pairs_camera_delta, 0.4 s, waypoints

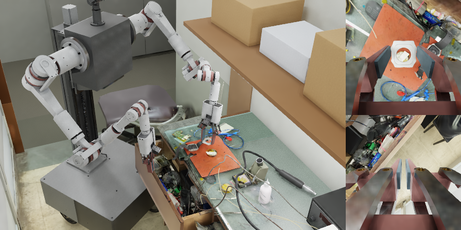R -95 230 1760, 8 84 53, -39 52 -76, 7. L 163 117 1912, -8 89 45, -81 -32 49, 46. Camera 1292, 0 -83 -56

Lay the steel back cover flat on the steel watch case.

R: position x=+0 y=+0 z=+0 grip=-1 | L: position x=-38 y=+12 z=+51 rotation rx=+0.6 ry=+18.6 rz=+11.8 grip=-10
